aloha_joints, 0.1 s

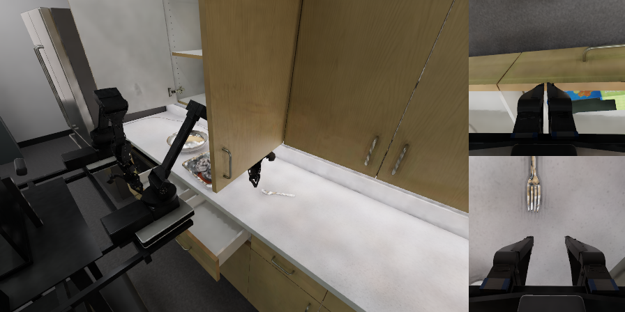R joints -6 38 5 -15 40 57, 467 -379 87, 10 -19 -98, -80 -60 3, 45. L joints -84 37 64 -17 -24 121, 41 77 6, 9 -19 -98, 15 97 -17, 3. Camera -228 -897 780, 61 59 -52, 70 -72 0
[-1.473, 0.653, 1.109, -0.293, -0.418, 2.113, 0.04, -0.110, 0.658, 0.089, -0.268, 0.699, 1.000, 0.68]

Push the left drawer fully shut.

[-1.515, 0.703, 1.074, -0.292, -0.418, 2.089, 0.05, -0.136, 0.714, -0.005, -0.306, 0.682, 0.976, 0.69]
